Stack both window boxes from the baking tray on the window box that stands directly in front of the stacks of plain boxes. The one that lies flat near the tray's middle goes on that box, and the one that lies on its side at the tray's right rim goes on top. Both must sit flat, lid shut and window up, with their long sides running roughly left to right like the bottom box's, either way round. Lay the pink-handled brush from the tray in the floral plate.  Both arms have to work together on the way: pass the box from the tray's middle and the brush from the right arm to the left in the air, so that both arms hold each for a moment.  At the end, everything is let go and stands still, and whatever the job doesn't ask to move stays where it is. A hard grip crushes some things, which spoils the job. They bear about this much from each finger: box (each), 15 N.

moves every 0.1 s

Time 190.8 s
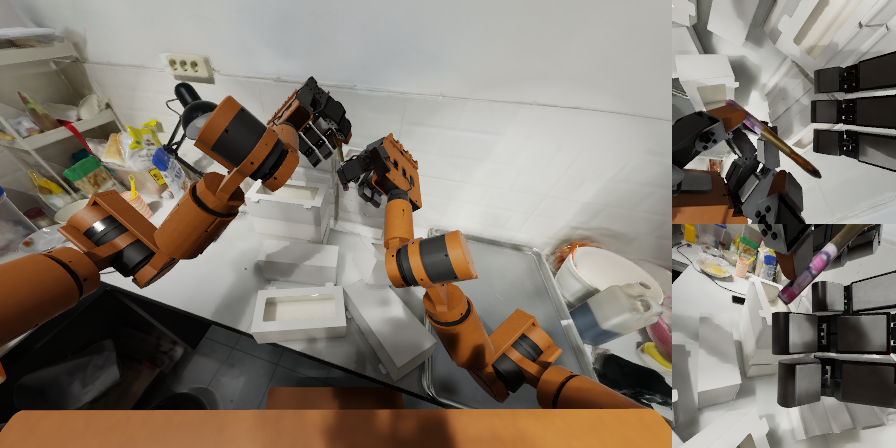C545 R506583374421561510447441439000e574626279 L502564388577563494451566557035e420583310 E500545

L500500500500500500481
hold
hold
hold
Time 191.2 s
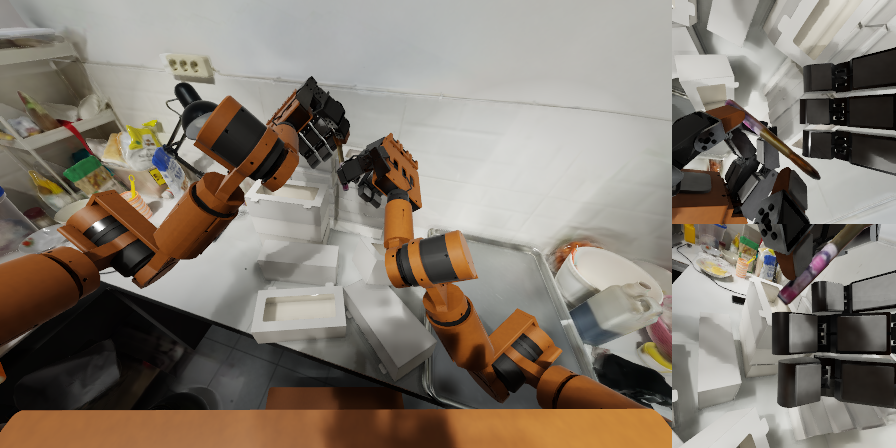C545 R506583374421561510447441439000e574626279 L502564388577563494451566557027e420583310 E500545

hold
hold
L500500500500500500474
L500500501500500500474
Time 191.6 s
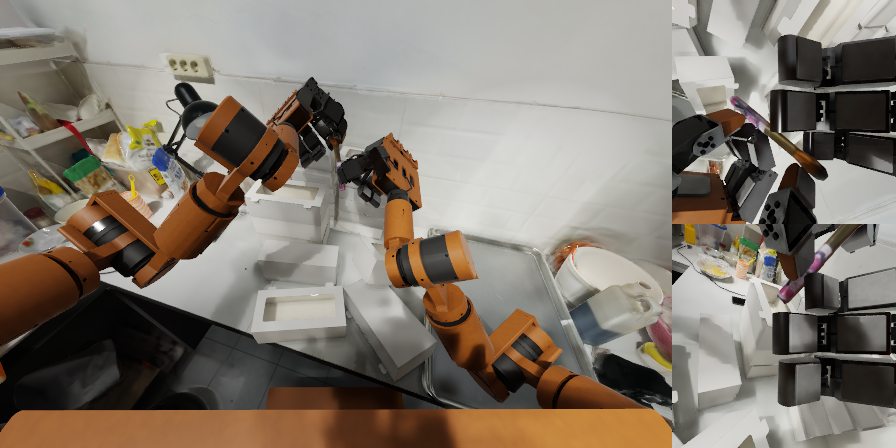C545 R506583374421560510447441439000e574626279 L502565388577564494450566557000e420583310 E500545

hold
hold
hold
hold
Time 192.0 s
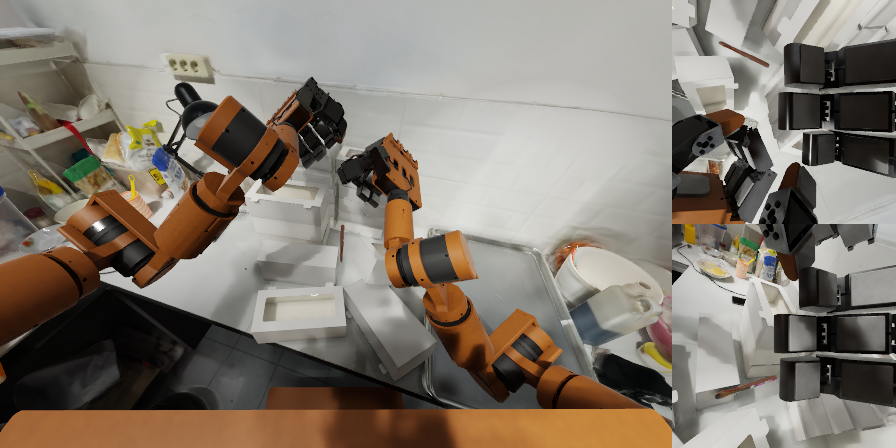C545 R506583374421560510447441439000e574626279 L502565388577563494450566557000e420583310 E500545

hold
hold
hold
hold
